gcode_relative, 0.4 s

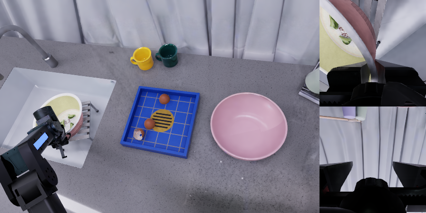R 248 -253 285, 100 -1 -5, 1 100 -1, 84. L 432 631 14, 16 49 -86, -86 -37 -37, 6. Camera 157 4 850, 44 24 -87, 11 -97 -21

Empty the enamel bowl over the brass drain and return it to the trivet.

T2 G91 G1 X-10.2 Y-52.6 Z95.6 A0.3 B-0.4 C-7.4 S0.0
